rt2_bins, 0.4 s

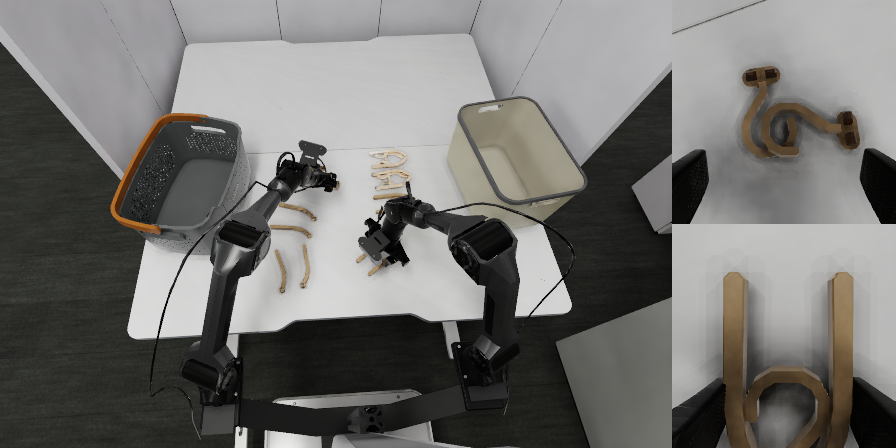R 307 -109 17, -9 13 -99, 84 55 0, 67. L 552 62 68, 52 -22 -83, -41 -91 -1, 89. Camera -117 46 993, 48 -3 -88, -6 -100 0

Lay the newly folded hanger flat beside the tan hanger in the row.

0 151 111 157 130 129 86 112 128 128 128 128 128 128 25
